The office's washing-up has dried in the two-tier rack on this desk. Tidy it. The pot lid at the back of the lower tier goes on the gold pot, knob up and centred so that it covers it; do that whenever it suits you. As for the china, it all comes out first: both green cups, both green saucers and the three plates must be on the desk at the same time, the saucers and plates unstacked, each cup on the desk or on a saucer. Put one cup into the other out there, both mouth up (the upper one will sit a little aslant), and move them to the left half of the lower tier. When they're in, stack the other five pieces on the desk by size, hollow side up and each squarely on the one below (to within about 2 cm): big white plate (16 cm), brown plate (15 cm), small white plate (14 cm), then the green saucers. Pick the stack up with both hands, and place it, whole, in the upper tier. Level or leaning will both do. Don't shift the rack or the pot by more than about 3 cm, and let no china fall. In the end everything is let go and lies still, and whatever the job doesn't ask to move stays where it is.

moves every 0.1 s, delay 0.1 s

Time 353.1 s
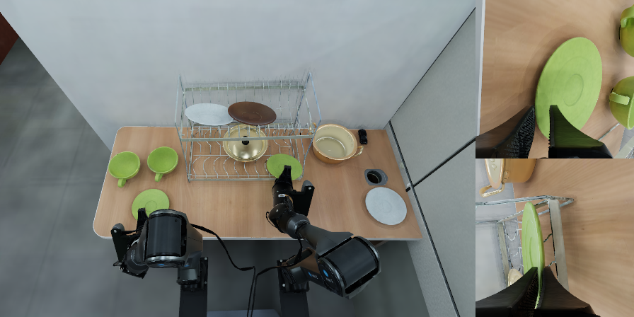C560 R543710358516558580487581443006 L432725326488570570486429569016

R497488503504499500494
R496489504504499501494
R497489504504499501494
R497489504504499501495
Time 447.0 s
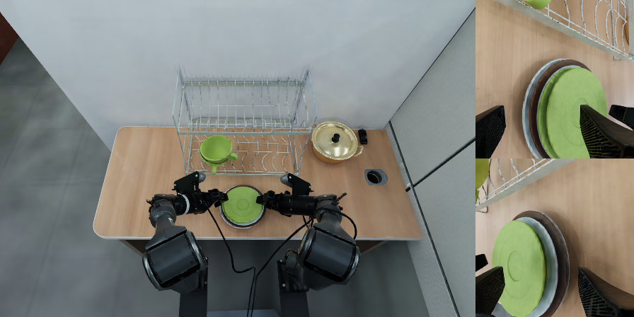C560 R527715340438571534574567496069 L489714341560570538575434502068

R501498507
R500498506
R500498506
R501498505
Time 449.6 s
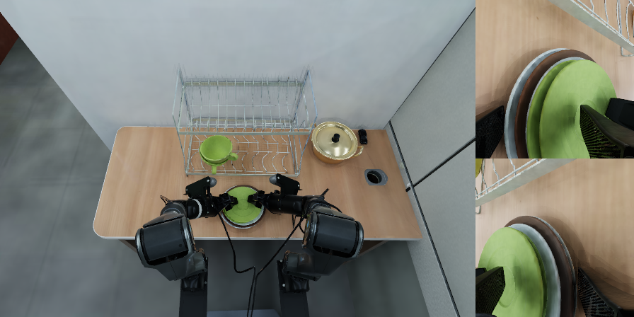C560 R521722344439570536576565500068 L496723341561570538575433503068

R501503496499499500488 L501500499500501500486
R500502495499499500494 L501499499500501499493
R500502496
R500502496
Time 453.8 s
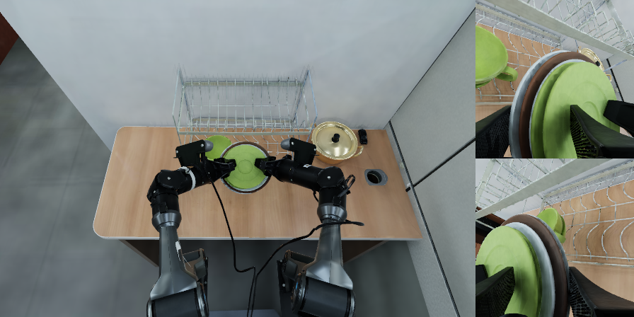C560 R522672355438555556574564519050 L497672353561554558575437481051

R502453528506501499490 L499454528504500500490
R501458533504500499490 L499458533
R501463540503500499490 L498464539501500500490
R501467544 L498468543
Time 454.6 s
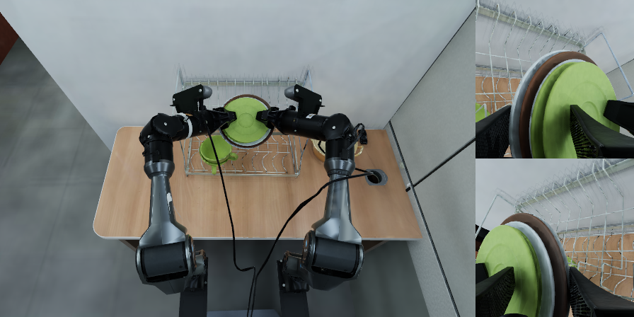C560 R522648377438552559574563522050 L497649376562552559575438475051

R502488540503501498490 L498490540
R502489536503501499490 L498491536
R503493538503501499490 L498495537
R503496539503501499490 L498498539
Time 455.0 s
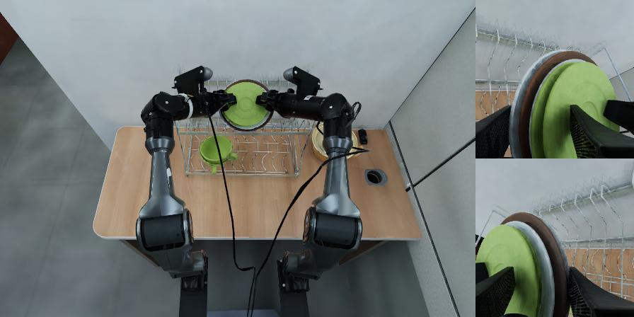C560 R522646388439553559575563521050 L497647387563552558574438474050

R503497534504502499490 L498499533
R503502529504502499490 L498505529500497499490
R503504525504502499490 L498507525501497499490
R503503524505502498490 L497506523502497499490
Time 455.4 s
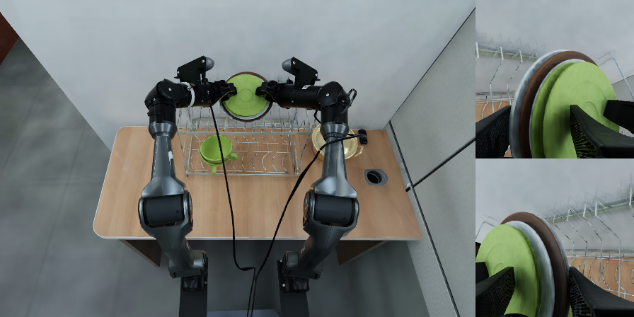C560 R522648398438553558574564520050 L497649397563553557574438474050

R503500520506502498490 L497503519502497499490
R503498516506502499490 L498502516503497499490
R503499514506502499490 L498502513503497499490
R503501513506501498490 L498504512503497499490
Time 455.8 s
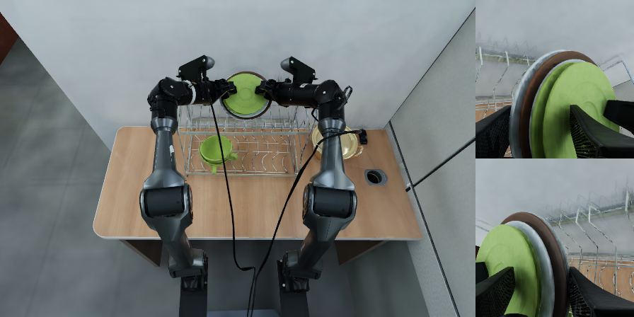C560 R522652402439554558575564520050 L497652402564553556574438475050

R503502512506501498490 L498505511502497499490
R503501511505502499490 L498505510502497499490
R503501510505502499490 L498504509502497499490
R503501509505501499490 L498504508502497499490
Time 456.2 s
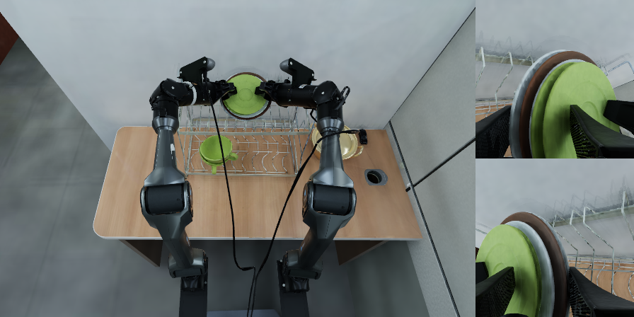C560 R522654404439554558575563520050 L497655403564553556574438475050

R503498508506502499490 L497501507502497499490
R503496507505502499490 L497498506502497499490
R503493506505502499490 L498497505502497499490
R503492506505501499490 L498495505502496499490
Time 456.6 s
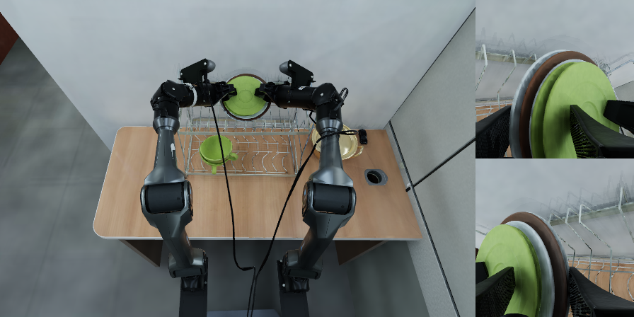C560 R522656405439554558575564520050 L497657404564553556574438474050

R503492506505501499490 L498495505502496499490
R503492506505501499490 L498495505502496499490
R503492505505502499490 L498495504502497499490
R503492504504502499490 L498495504501497499490
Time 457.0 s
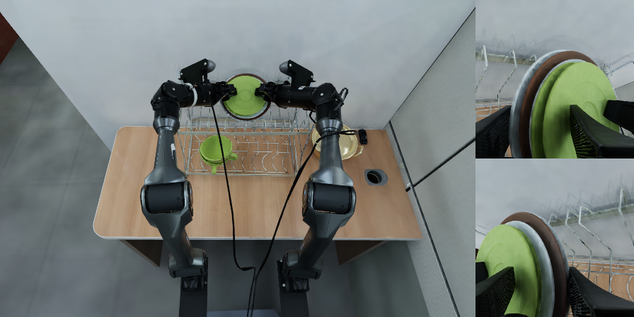C560 R522656405439553559575563521050 L497657405564552557574438474050

R502494503503501499490 L498496503
R502495502 L497497502
R501496501 L497498501
R501497501 L497499501
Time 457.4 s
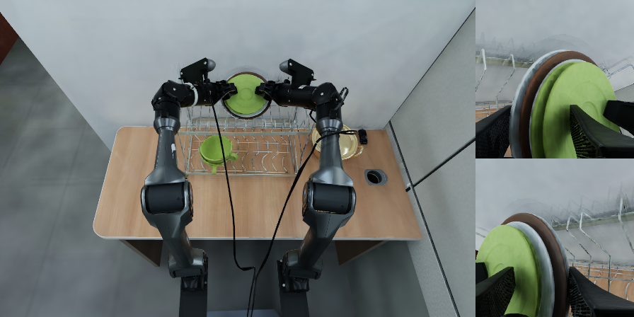C560 R522655406439552560575562522050 L497656405563552558574438475050

R501498500 L498499501
R501498500 L498499501
R501498500 L498500501
R501501499501501501490 L498502500502500500490
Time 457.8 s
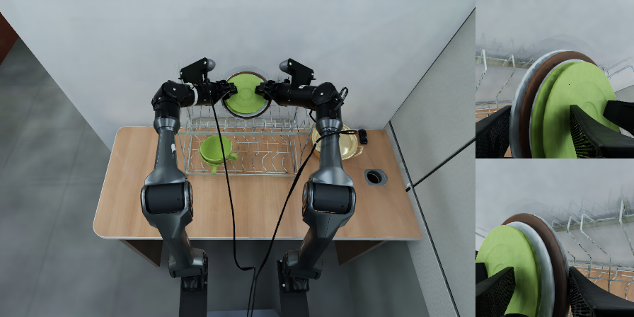C560 R522655406440552560576561523050 L497656405563552558574437475050

R500504499503501501490 L498505500503500500490
R500510498505501501490 L497511498506500501490
R498515497507500501490 L496515498508500501490
R498513498505500501490 L496513498507500501490
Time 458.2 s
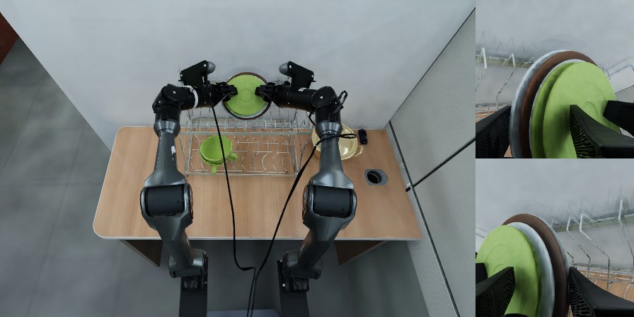C560 R522656406440550563576560524050 L498657405563550559574438474050

R499511498505500501490 L497512499506500501490
R499509498504500501490 L497509499506500501490
R499508498504500501490 L498508499506500501490
R500508498503500501490 L498508499505500501490
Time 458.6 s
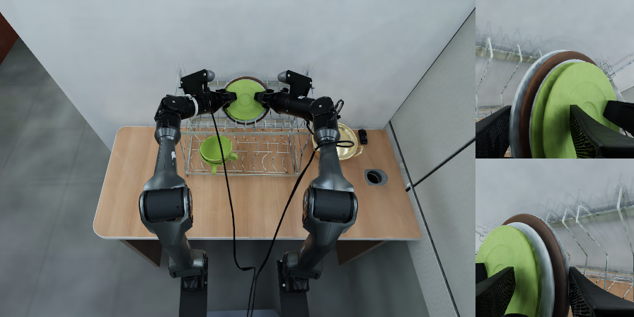C560 R522660405440546566576558529050 L497661404563545563574439470050

R500509498 L498509499503500501490
R500508498 L499508499
R500507499 L499507500
R500506499 L499506500
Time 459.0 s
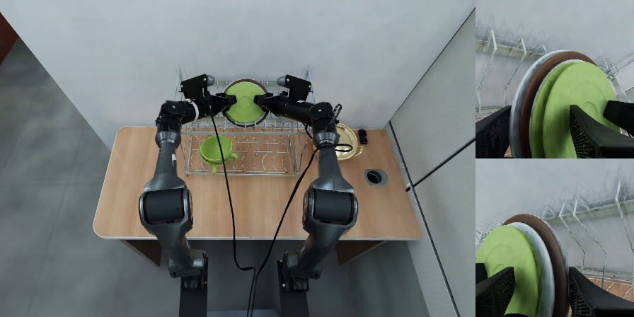C560 R522662405440544567576558530050 L497664404563544564574440469050

R500504499 L499504500
R500503499 L499503500
R500503499 L499503500
R500502499 L499502500
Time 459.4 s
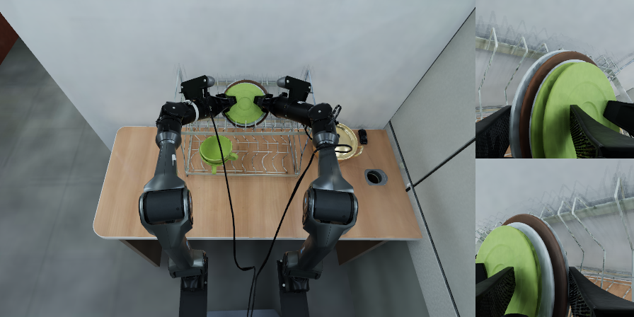C560 R522663405440544567576557530050 L497664404563544564574440469050

R500502499 L499502500
R500502499 L499502500
hold
hold
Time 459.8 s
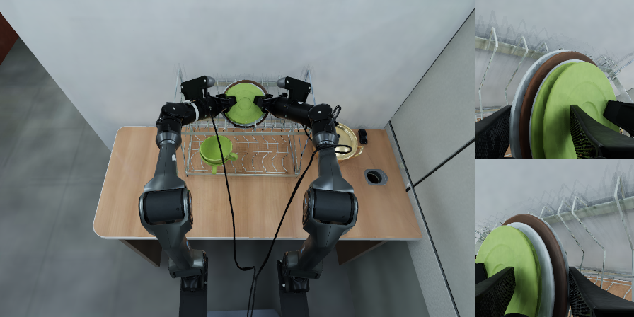C560 R522663405440544567576557530050 L497665404563544565574440468050

hold
hold
R500501499500500501505 L499501500501501500504
hold
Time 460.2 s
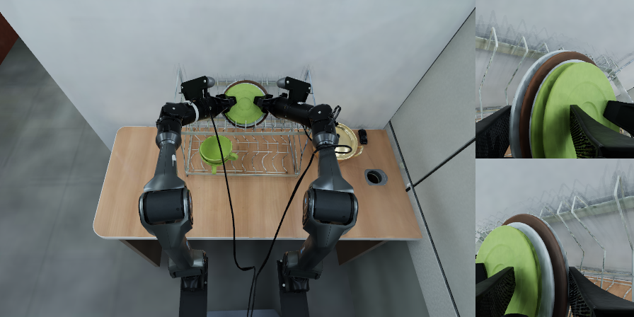C560 R522663405440544567576558530050 L497665404563543565574441468050

hold
hold
hold
R500499500500500499514 L501500500499500499514
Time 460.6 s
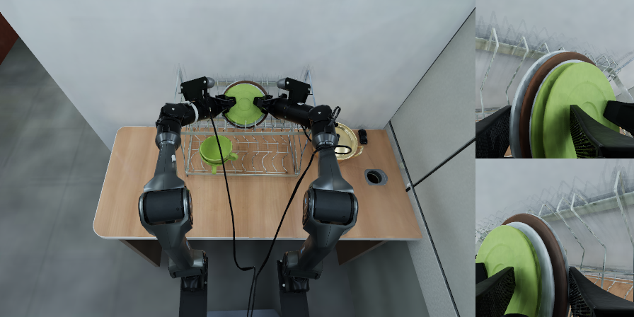C560 R522664404440543567575559530050 L497665404563543565574442467050

R500499500500500499510 L501500500499500499510
L502500499
R500509500 L504507496495501497500
R500512501496500501500 L504510496495501497500
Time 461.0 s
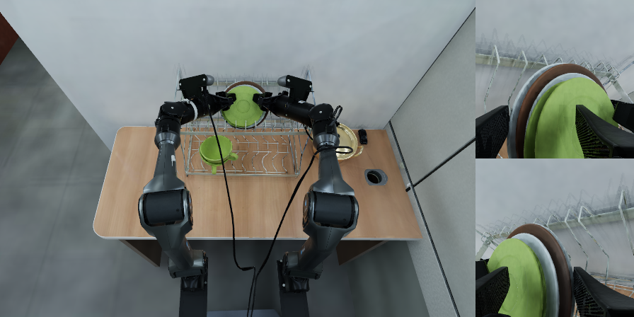C560 R522660404440541569576557532060 L496662405561541567576445465061

R500511501496500501500 L504509497495501498500
R500511501497500501509 L503509497496501498508
R499510500497500501509 L503508497497501499508
R499508500498500500505 L502507498498501500505
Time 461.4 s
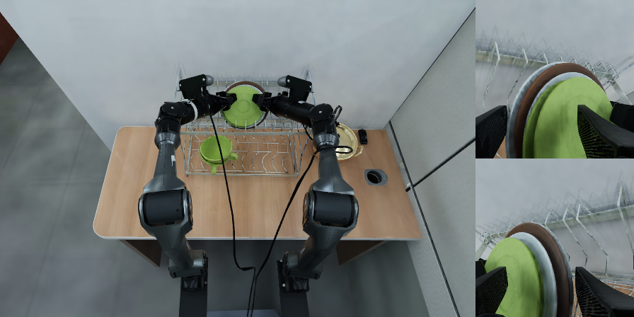C560 R522661404440542569576557531064 L496662404562541567575443466064

R500504500 L501504500
L500502501
hold
R501500499 L499500500
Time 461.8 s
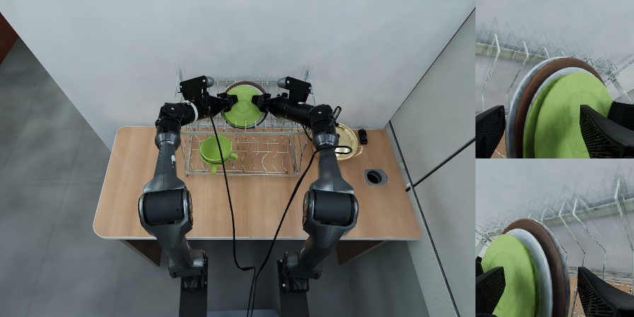C560 R522663404440543568576558530068 L496664404562542566574442467068

R503498499 L498498499
R506494497 L493494497
R509490496 L489490495
R513482495 L486482495
R514474494 L484474495
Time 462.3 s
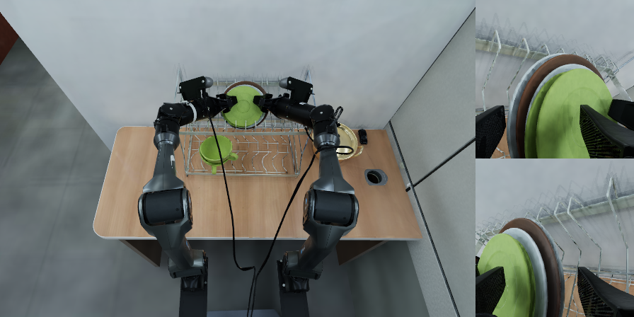C560 R524663404441544568576558529068 L495664403563543564574441467068

R510468490501499497500 L488466490
R506464486501500495500 L492463485501499502500
R503469471501505487500 L496467467502497507500
R503475457502510480500 L498473452503495512500
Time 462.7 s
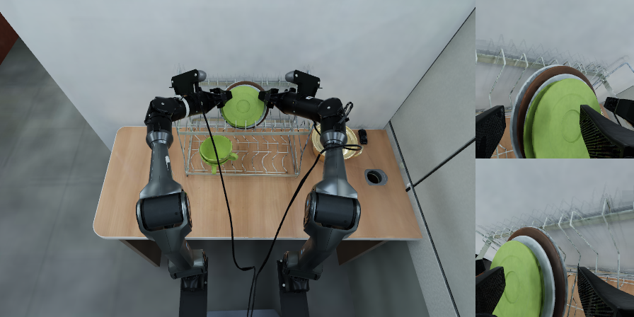C560 R527655401442547567578556528068 L492655400563544565574441468068

R513484445503517475500 L487485441505490520500
R526492440504521475500 L475495439507486526500
R541504442504520475500 L458508445506481528500
R549512445502517476500 L447516451504478528500
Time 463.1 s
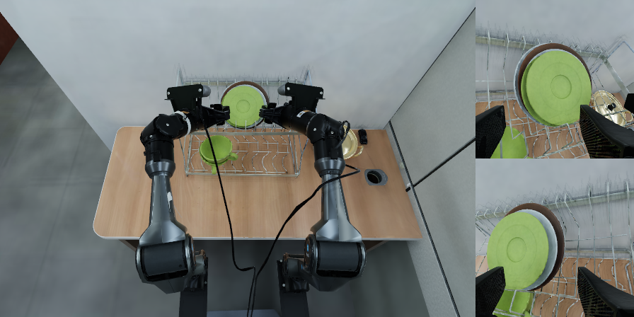C560 R531652382468558575593533514068 L488651380546553572588460473068

R551518451501511477500 L443523458501478527500
R551520455501507479500 L443525462498479526500
R540515466501504484500 L454518472498484520500
R529510475500501488500 L466511481499488515500
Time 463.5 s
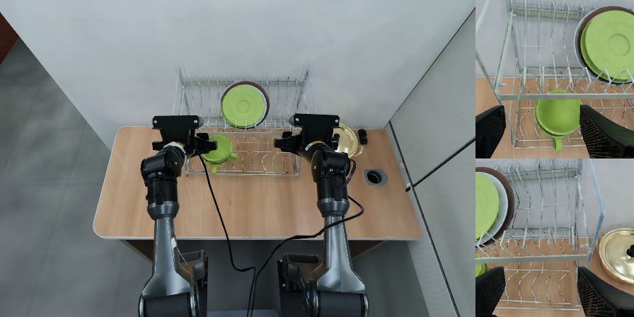C560 R546658366493563577600509502068 L471660365512563576599488494068

R516503486501500493500 L481502492501493509500
R508499493501500496500 L490497498502496504500
R502497497 L495493501504498502500
R501496498 L497493501504499502500
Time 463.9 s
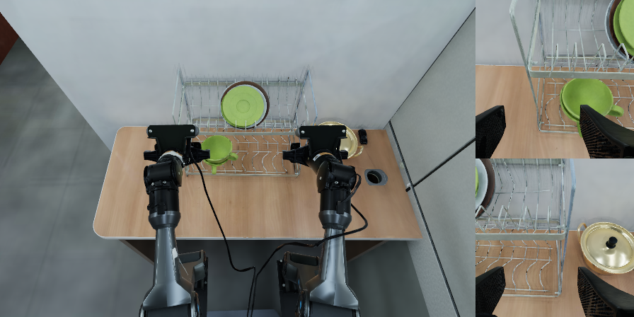C560 R552661361498564576600502501068 L465663361501567575600498501068

R501496498 L497493501504499501500
R501496498 L497493502504499501500
R501497498 L498494501503500501500
R501498499 L498496501
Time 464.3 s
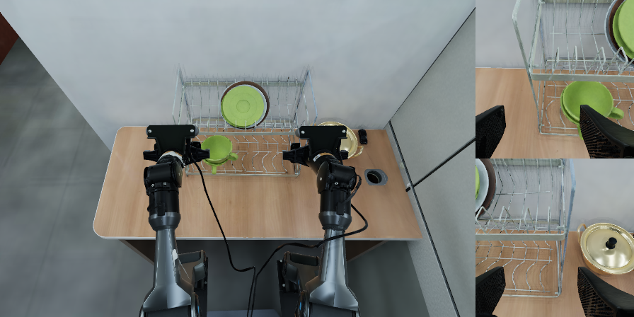C560 R552660361498564577600501501068 L465662361500565576600498502068

L498498500
hold
hold
hold
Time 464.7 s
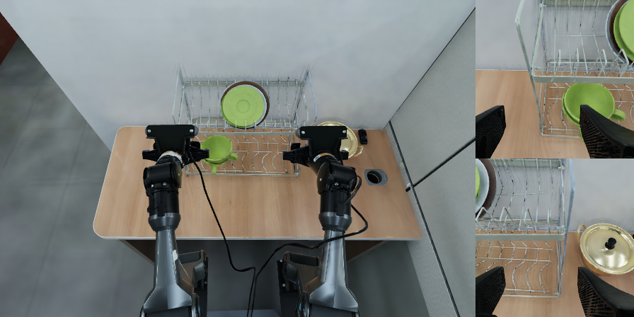C560 R552660361498564577600501501068 L465662361499564577600499502068

hold
hold
hold
hold
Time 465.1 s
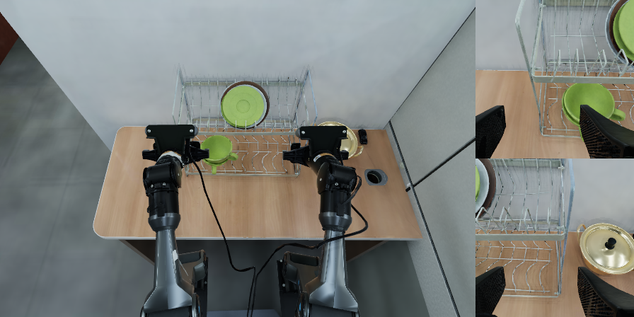C560 R552660361498564577600501501068 L465662361500564577600499501068

hold
hold
hold
hold
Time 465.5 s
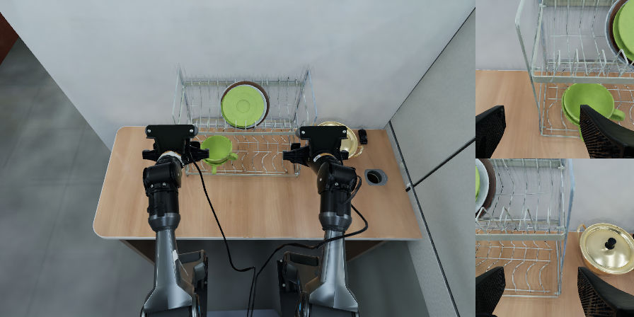C560 R552660361498564577600501501068 L465662361500564577600498501068

hold
hold
hold
hold
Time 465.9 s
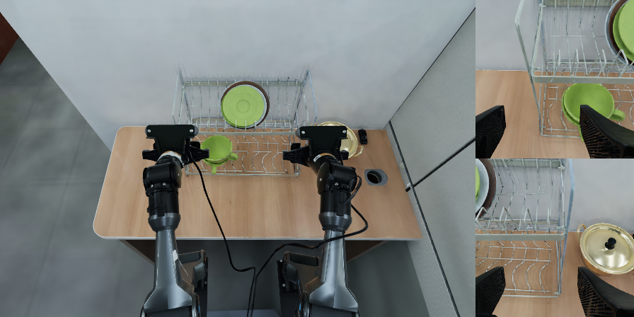C560 R552660361498564577600501501068 L465662361500564577600498501068

done
